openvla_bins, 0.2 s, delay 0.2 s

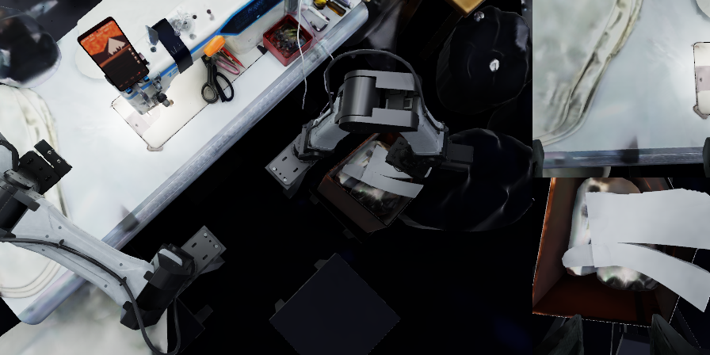R 355 -40 1123, 4 9 99, 86 51 -8, 43. L -430 -4 780, -32 -19 93, 73 -67 12, 98. Camera 1075, 0 -18 -98

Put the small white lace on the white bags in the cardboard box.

128 128 128 128 128 128 114 128 128 128 128 128 128 255
